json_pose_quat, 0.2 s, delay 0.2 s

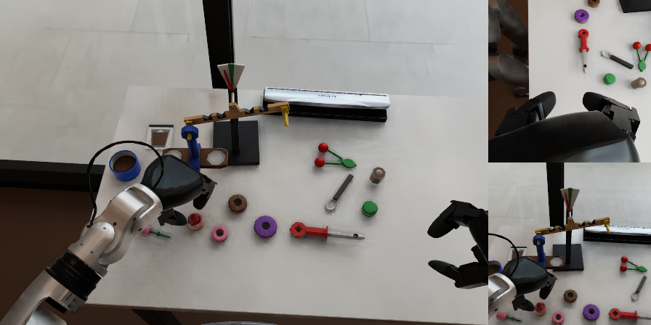R 199 -272 125, 15 56 -82, 99 -15 9, 34, tips -14 58 126, -15 100 124, -48 37 56. L 292 96 44, -18 -18 -97, 70 -71 0, 24, tips 22 69 121, 25 100 126, 51 42 48. Camera 0 -6 709, 50 1 -86, 1 -100 -1
{"right": {"position": [0.199, -0.272, 0.125], "rotation": [0.165, -0.712, -0.633, -0.255], "gripper": 0.034, "thumb": [-0.014, 0.058, 0.126], "index": [-0.015, 0.100, 0.124], "middle": [-0.048, 0.037, 0.056]}, "left": {"position": [0.292, 0.096, 0.044], "rotation": [0.048, 0.918, 0.377, -0.115], "gripper": 0.024, "thumb": [0.022, 0.069, 0.121], "index": [0.025, 0.100, 0.126], "middle": [0.051, 0.042, 0.048]}}

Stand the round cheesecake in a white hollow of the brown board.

{"right": {"rotation": [0.165, -0.713, -0.632, -0.255], "gripper": 0.030, "thumb": [-0.014, 0.057, 0.126]}, "left": {"position": [0.295, 0.128, 0.082], "rotation": [0.050, 0.918, 0.376, -0.120], "gripper": 0.048, "thumb": [0.024, 0.063, 0.122], "index": [0.027, 0.106, 0.128]}}
